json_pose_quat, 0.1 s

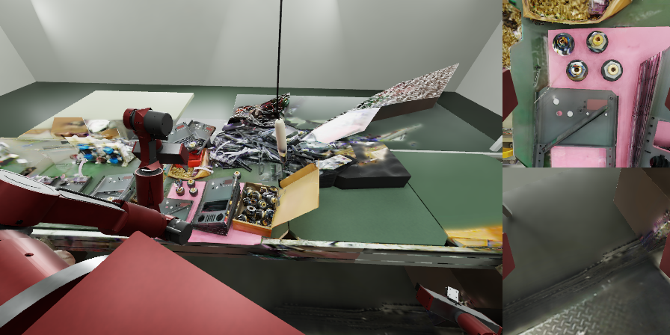R 613 -408 -84, 70 3 -71, 2 -100 -2, 92. L 474 578 184, 37 17 -92, 42 -91 0, 92. Base. Head 29 40. Camera 83 30 704, 67 36 -65, 48 -88 1
{"right": {"position": [0.613, -0.408, -0.084], "rotation": [0.013, -0.925, -0.004, -0.381], "gripper": 0.092}, "left": {"position": [0.474, 0.578, 0.184], "rotation": [0.042, -0.956, -0.210, -0.201], "gripper": 0.092}, "base": [0.000, 0.000, 0.000], "head": [0.497, 0.699]}

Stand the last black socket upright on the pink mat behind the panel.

{"done": true}
